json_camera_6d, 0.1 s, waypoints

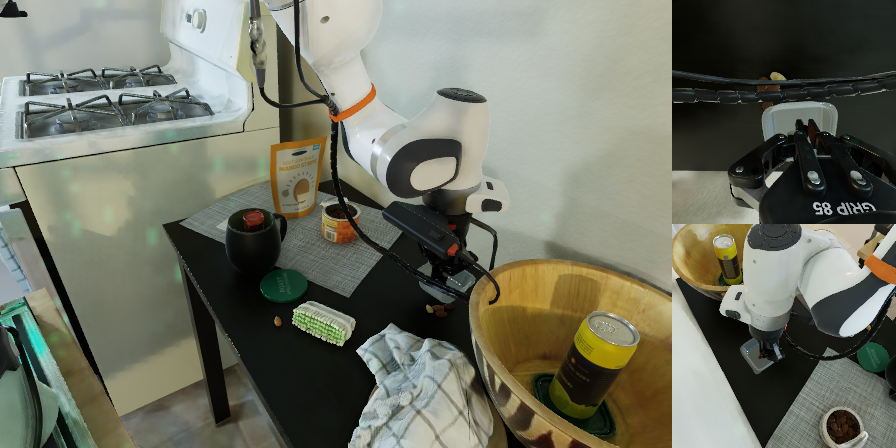R 196 97 741, 5 80 59, -57 -46 68, 13. Camera 502, 5 -84 -54
{"arm": {"position": [0.196, 0.097, 0.741], "rotation": [-0.820, 0.373, -0.433, -0.569, -0.462, 0.680], "gripper": 0.013}}

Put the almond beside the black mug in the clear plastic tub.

{"arm": {"position": [0.205, 0.096, 0.744], "rotation": [-0.822, 0.370, -0.433, -0.569, -0.480, 0.668], "gripper": 0.000}}
